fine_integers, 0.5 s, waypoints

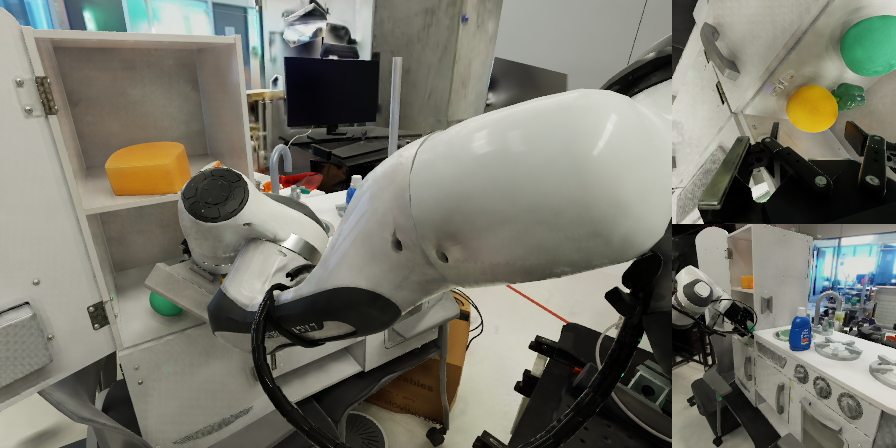R 839 221 244, 64 -33 -69, 75 48 46, 78. Camera 273 515 606, 63 -67 -40, -73 -69 0
83940,22098,24384,12960,19461,1073,7750

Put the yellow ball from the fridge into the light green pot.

86715,21874,21778,12828,19380,1089,7800
